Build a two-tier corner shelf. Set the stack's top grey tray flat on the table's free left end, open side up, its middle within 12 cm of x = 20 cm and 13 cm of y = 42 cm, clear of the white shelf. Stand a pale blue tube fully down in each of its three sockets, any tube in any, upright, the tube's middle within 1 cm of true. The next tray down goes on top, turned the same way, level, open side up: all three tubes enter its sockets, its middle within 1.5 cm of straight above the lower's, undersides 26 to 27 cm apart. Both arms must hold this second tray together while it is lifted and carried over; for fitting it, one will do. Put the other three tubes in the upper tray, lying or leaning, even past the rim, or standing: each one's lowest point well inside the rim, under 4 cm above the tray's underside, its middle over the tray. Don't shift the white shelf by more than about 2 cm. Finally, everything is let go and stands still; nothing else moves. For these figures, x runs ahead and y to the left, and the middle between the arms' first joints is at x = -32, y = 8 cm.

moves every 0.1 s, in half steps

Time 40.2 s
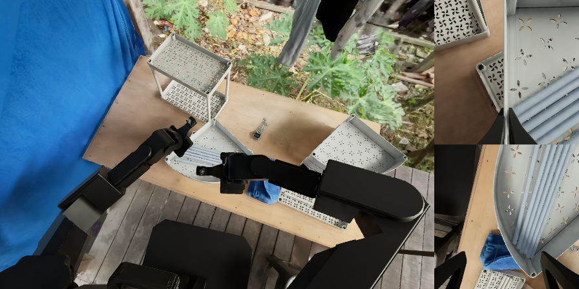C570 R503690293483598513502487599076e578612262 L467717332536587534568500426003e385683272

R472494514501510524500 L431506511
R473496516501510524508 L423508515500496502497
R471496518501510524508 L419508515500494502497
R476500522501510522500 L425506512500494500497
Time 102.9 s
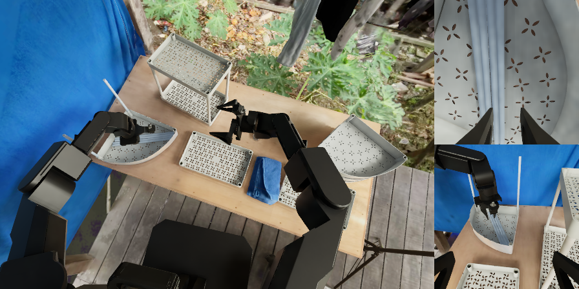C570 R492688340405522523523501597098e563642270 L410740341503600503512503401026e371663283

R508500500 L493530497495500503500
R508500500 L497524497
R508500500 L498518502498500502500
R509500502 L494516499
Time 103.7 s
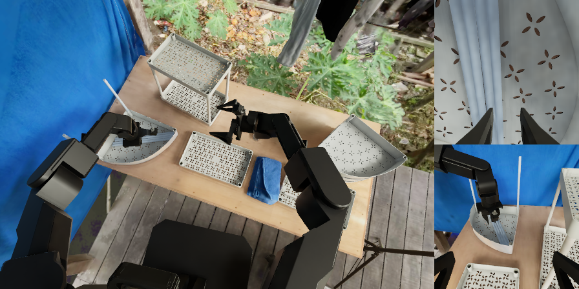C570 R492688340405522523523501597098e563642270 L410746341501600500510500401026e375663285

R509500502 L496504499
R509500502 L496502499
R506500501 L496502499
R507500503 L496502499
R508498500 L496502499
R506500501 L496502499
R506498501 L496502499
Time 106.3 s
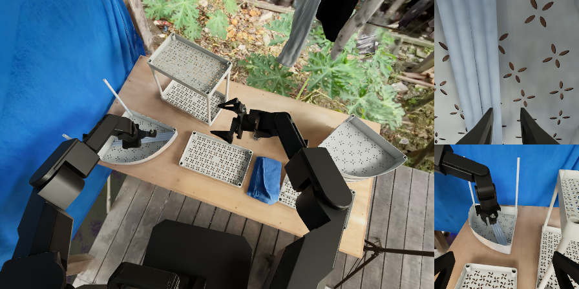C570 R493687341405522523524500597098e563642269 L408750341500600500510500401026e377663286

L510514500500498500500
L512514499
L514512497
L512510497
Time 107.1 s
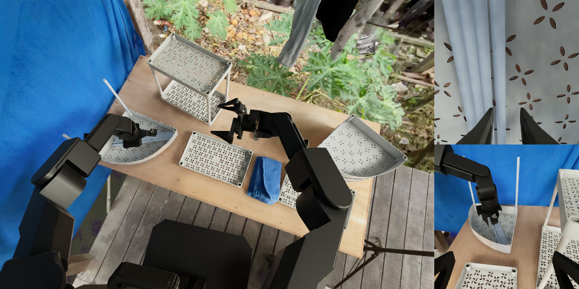C570 R493687341405522523524500597098e564642269 L408751342500600501511501401026e378663287

L513510493
L513510493
L513510493
L513510493
L513510493
L513510493
L513510493
L513510493498500500491
L513510493498500500491
L514510491498502498490
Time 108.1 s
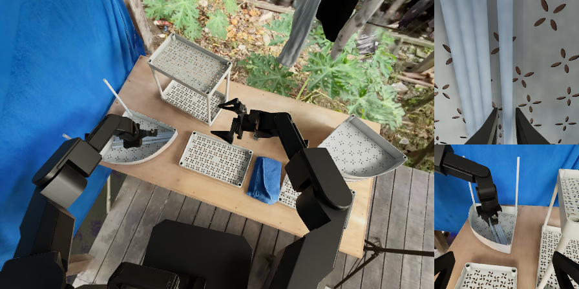C570 R493687341405522523524500597098e564642269 L408752342499600500512501401016e378663287

L511508494500502498494
L507508494
L507508494
L507506494
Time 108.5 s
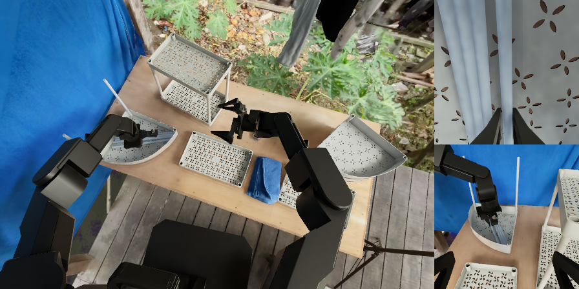C570 R493687341405522523524500597098e564642269 L408752342500600501511501401011e378664287

L507504494
L509504494
L509504494
L509504494
L509504494
L509504496
L507502496
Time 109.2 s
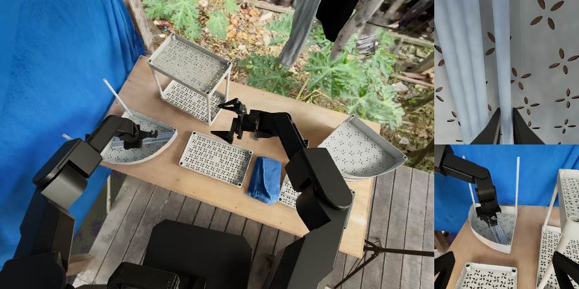C570 R493687341405522523524500597098e564642269 L408753341499600500511500401011e378664287

L508500500
L508500500
L508500500
L510500500
L510500500
L508500500
L508500498
L508500500
L508500498
L506500499
L508500498500500498489
L506500499500500498489
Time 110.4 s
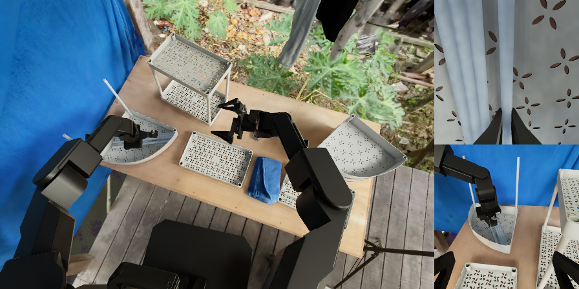C570 R493687341405522523524500597098e564642269 L408753341499600500511500401008e378664287

L506500499500500498493
L506500499500500498493
L506500499500500498493
L506500499
L506500499
L506500499
L504500499
L504500499
L504500499
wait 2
L504500499
L504500499
hold
L502496500500498500493
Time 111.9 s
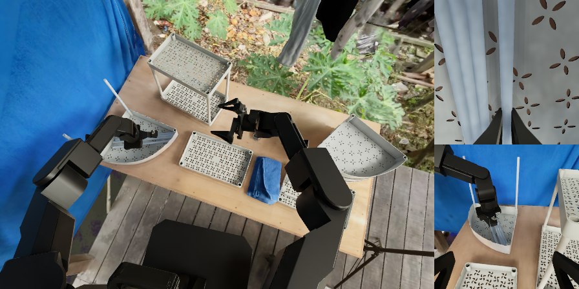C570 R493687341405522523524500597098e564642269 L408753341499600500512500401008e378664286

L500494500500496500493
L495484503500490500493
L487474505500482500493
L477464499502476500493
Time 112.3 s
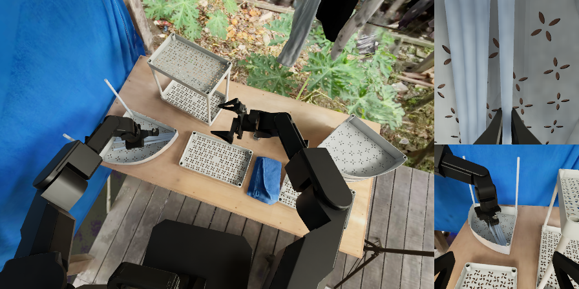C570 R493687341405522523524500597098e564642269 L410750340501600498521497402008e376666284

L467458489504472501493
L463444488505474503493
L477432491504480501493
L506426507513488493493
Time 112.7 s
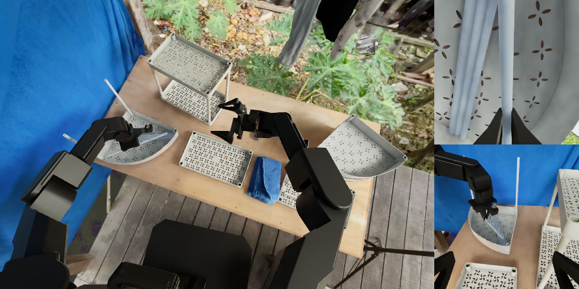C570 R493687341405522523524500597098e564642269 L408740336502600498539498408008e368669276

L517430513516494488493
L517440513521492483493
L516448517526488480493
L513452512526488478493
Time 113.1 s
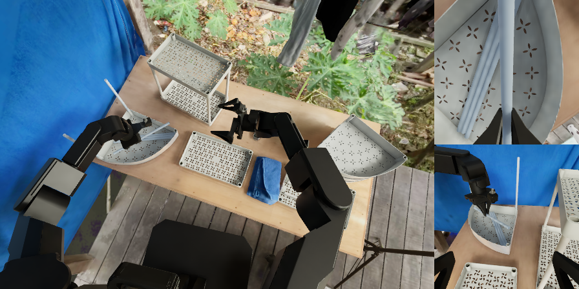C570 R493687341405522523524500597098e564642269 L415730338517598513546504411008e363670270

L515452511528488478493e466498466
L513450514528488480493e470498468
L513452512524490480493
L517456515524490478493
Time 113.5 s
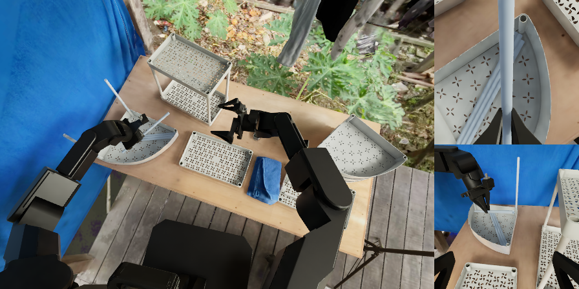C570 R493687341405522523524500597098e564642269 L421722341532589532555509417008e359672263

L517460515526490480493
L521464514526488478493
L527464513526488476493
L536468513526488476493
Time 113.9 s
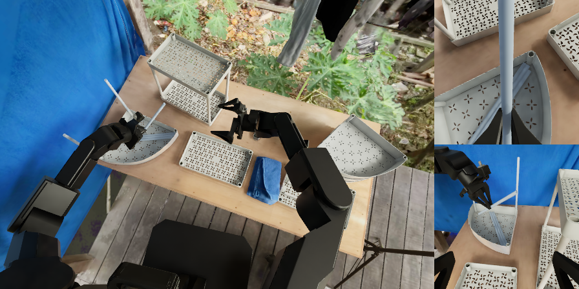C570 R493687341405522523524500597098e564642269 L426716344542575551565514426008e359676257

L541470512525490474493
L539472512523490475493
L534474515524488476493
L536476517525488474493
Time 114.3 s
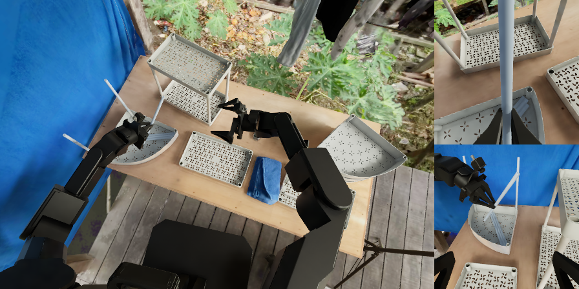C570 R493687341405522523524500597098e564642269 L433710347550555567574513434008e364683252

L538480516525488474493
L536484517523488475493
L534484517521488475493
L531488520522486477493
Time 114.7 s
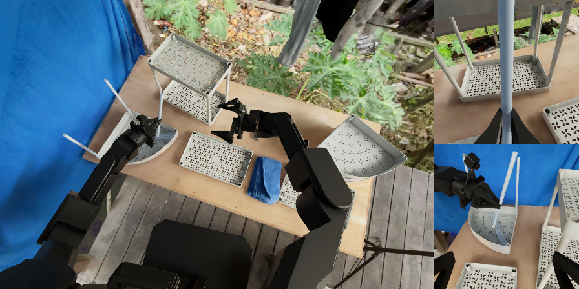C570 R493687341405522523524500597098e564642269 L442704350553530580581509443008e372690249

L531494520522486477493
L517506513509492486493
L513512512508492488493
L508502517515490486493
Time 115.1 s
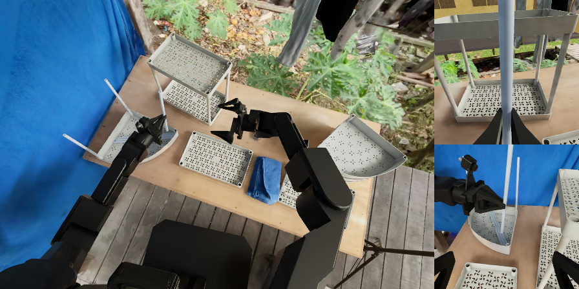C570 R493687341405522523524500597098e564642269 L447702353550512586586504449008e379695247

L517510513510492488493
L512520508505494493493
L500524508503496495493
L495526507502496498493
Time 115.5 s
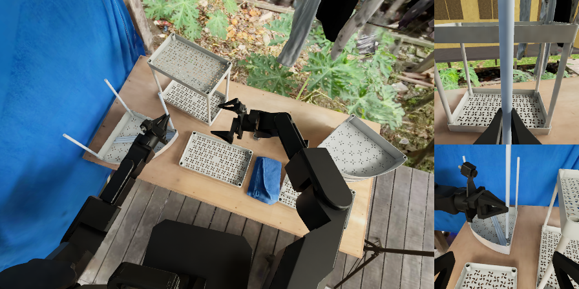C570 R493687341405522523524500597098e564642269 L449703354548504588588500452008e384697247

L497528507502496498493
L501524506503496497493
L499526506
L497520505
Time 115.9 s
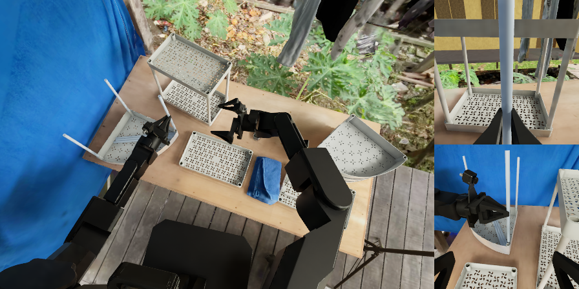C570 R493687341405522523524500597098e564642269 L450707354546501589589499454008e386698246

L497510505
L499506504
L499504504
L498504502
L499504504
L498504502
L499504504
L498504502
L498504502
L498504502
L499504504
L498504502
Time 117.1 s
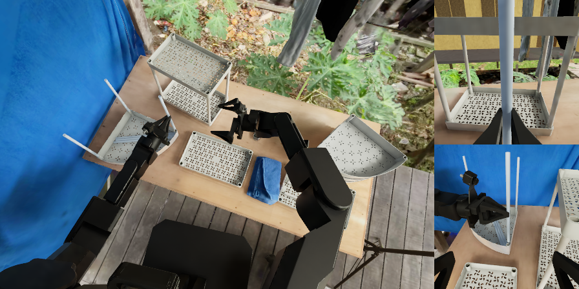C570 R493687341405522523524500597098e564642269 L450707354546501589589499454008e386698246

L498512502502500500493
L500516500
L500524500
L502520498500500502493
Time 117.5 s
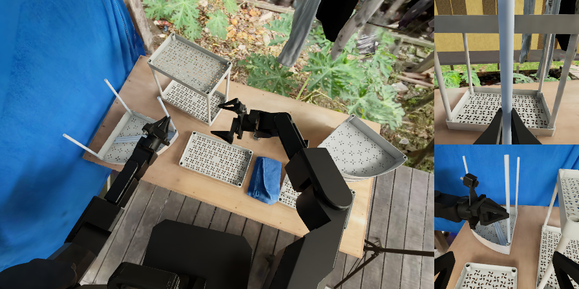C570 R493687341405522523524500597098e564642269 L449708354546499589589499454008e387698246

L502522498502500500493
L502524498
L503520497
L504512499
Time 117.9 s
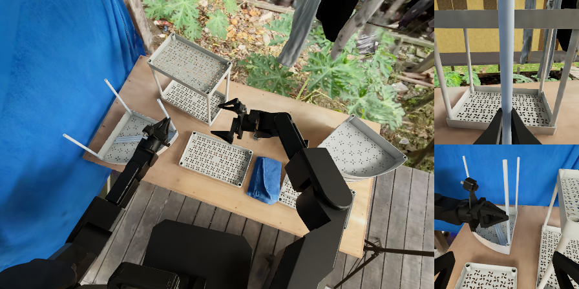C570 R493687341405522523524500597098e564642269 L448711354545497589589499455008e387699246

L504506499
L504506499
L504506499
L504506499
L504506499
L504506499
L504506499
L504506499
L504504499
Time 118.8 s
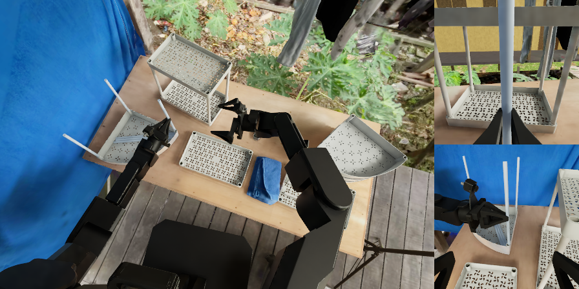C570 R493687341405522523524500597098e564642269 L449711354545498589589499455008e387699246

hold
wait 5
L504498501
L508498498
L506500499
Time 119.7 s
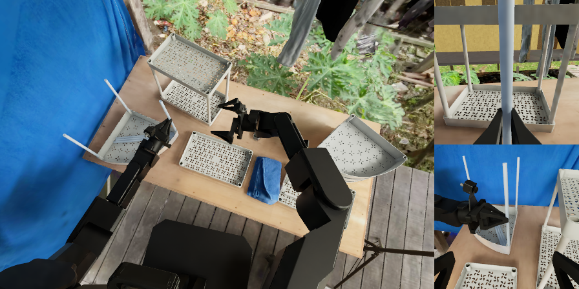C570 R493687341405522523524500597098e564642269 L450712353546498589589499454008e388699246

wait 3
L496498501
L497498503
L497496503
L495498503
L495498503
L495498503
L495498503
L495498503
L495498503
L495498503
L495498503
L497498503
hold
hold
L497500503
L495502503500498502493
L494508501497498503493
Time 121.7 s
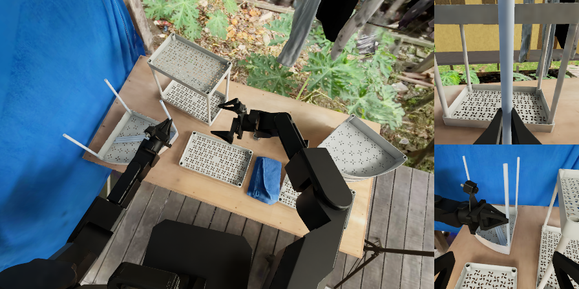C570 R493687341405522523524500597098e564642269 L450712354546498589589499454008e388699246

L498514500493498504493
L498510500495500503493
L497510497
L495510497
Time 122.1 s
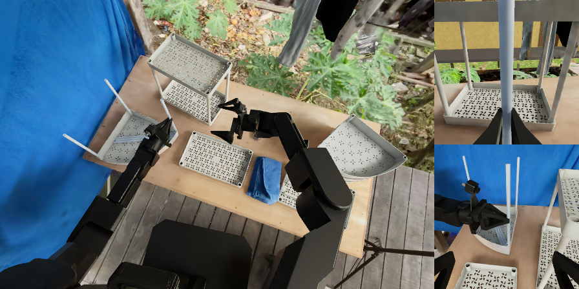C570 R493687341405522523524500597098e564642269 L450712354546501589589499454008e388699246

L495510497
L495510497
L495510497
L495510497
L495508497
L496506499
L496506499
L496506499
L496506499
L496506499
L496506499
L496506499
L496506499
L496506499
L496506499
L496488499507498496493
L498472498517498492493
L501478496513500493493
L504484499505500497493
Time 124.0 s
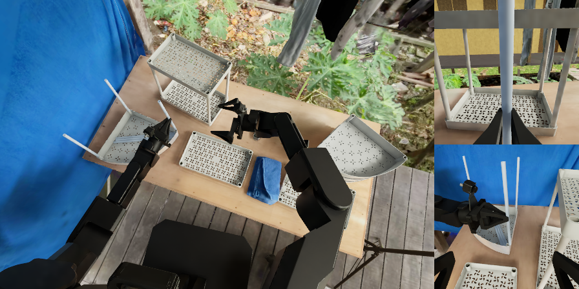C570 R493687341405522523524500597098e564642269 L449711354545495589589500455008e388699246

L504486499
L504486499
L506484499
L504484501
L506484501505500497493
L506484501
L506484501
L506484501
L506482501
L506484501
L506484501
L506490499502500500493
L506496499498500500493
L506496499498500500493
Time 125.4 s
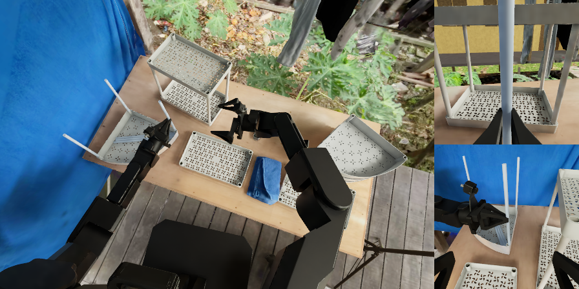C570 R493687341405522523524500597098e564642269 L449712354545497589589500455008e388699246

L506492499
L506492499
L506492499
L506492499
L506492499
L506492499
L506492499
L504494499
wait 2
L502498498
L503496497
L504496499
